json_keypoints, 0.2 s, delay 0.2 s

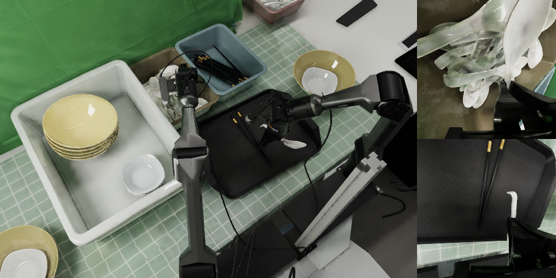R 220 -141 83, 15 -25 -96, 15 -95 27, 3. L 543 -3 75, 46 -20 -86, 79 -35 50, 13. Camera -155 372 1073, 42 -28 -86, -56 -83 0
{"right": {"points": [201.7, -111.2, 197.8, 217.9, -130.0, 79.8, 221.3, -151.7, 85.9]}, "left": {"points": [488.2, 21.5, 179.0, 556.5, -8.5, 83.5, 530.5, 3.1, 67.0]}}

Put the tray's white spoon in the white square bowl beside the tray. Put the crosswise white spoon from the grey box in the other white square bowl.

{"right": {"points": [217.0, -174.9, 210.3, 237.6, -193.9, 93.3, 234.3, -213.2, 97.5]}, "left": {"points": [472.4, 31.0, 236.9, 538.5, 1.5, 140.7, 522.9, 7.9, 130.0]}}
